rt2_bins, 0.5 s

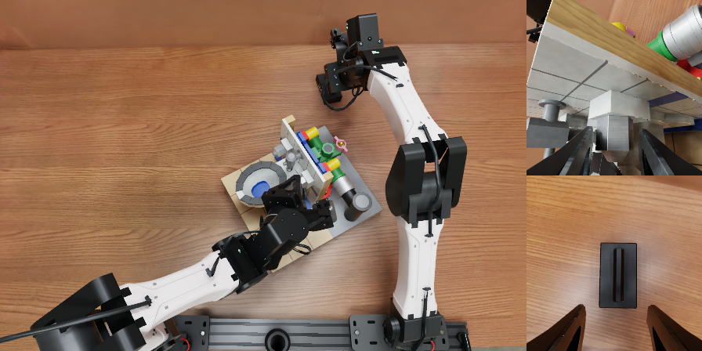R 581 -153 103, 48 12 -87, 25 -97 0, 48. L 280 -37 157, 84 -37 -40, -51 -28 -81, 34. Camera 25 33 888, 36 0 -93, 0 -100 0

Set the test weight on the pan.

0 128 128 128 128 128 128 124 106 138 139 128 128 128 162
